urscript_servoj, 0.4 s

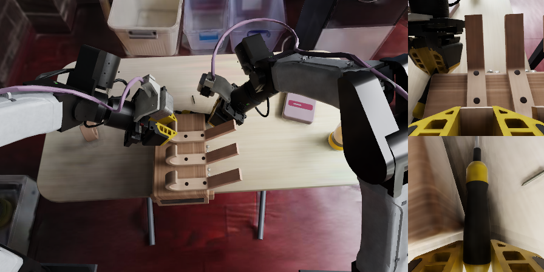R joints 25 126 85 -32 -37 -43, 378 -30 19, -4 64 -77, 95 -22 -23, 22. L joints -21 97 56 -17 49 50, 300 60 108, 5 -83 -56, -100 -7 2, 24. Camera 9 -23 635, 46 2 -89, 2 -100 -1
servoj([0.4286, 2.1964, 1.4900, -0.5664, -0.6435, -0.7424]) # right
rq_move(197) # right
servoj([-0.3729, 1.6899, 0.9695, -0.3009, 0.8510, 0.8660]) # left
rq_move(190) # left

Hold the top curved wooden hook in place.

servoj([0.4136, 2.1190, 1.7089, -0.9253, -0.5509, -0.7681]) # right
rq_move(255) # right
servoj([-0.3690, 1.6897, 0.9521, -0.2808, 0.8482, 0.8604]) # left
rq_move(212) # left
